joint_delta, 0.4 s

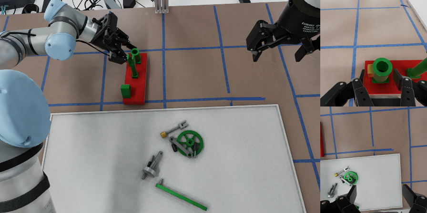R joints 89 -95 92 -90 -91 3, 474 -250 362, 3 -2 -100, -7 -100 2, 88. L joints -86 -134 -79 -64 46 100, 726 113 63, -5 -71 -71, -100 6 1, 57. Camera 176 -4 792, 41 2 -91, -2 -100 -4

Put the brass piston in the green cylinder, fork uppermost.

R500500500500500500501 L514521506461500520499
